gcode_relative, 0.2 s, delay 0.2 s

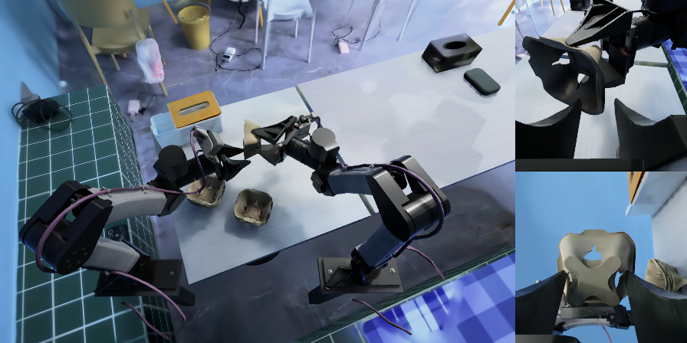R 329 -18 202, 58 82 -3, -3 -1 -100, 72. L 281 21 189, 45 -89 3, -89 -45 3, 40. Camera -142 -7 858, 49 -2 -87, -1 -100 1

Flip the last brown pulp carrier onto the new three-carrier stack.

T1 G91 G1 X0.0 Y0.0 Z0.0 A0.0 B0.0 C0.0 S49.8
T2 G91 G1 X0.4 Y-0.2 Z0.5 A0.0 B0.0 C0.0 S39.8
